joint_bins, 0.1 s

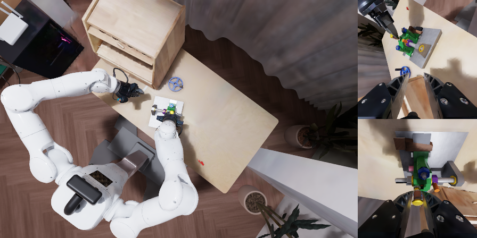R joints 35 -71 -60 -107 -30 -7 21, 480 -58 148, 44 19 -88, -38 92 1, 22. L joints -26 -34 52 -99 -17 -20 -25, 461 154 165, 26 -58 -77, -66 48 -58, 32. Camera 429 -148 1280, 4 3 -100, 58 -81 0

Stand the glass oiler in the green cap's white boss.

128 128 128 128 128 128 128 0 128 128 128 128 128 128 128 93
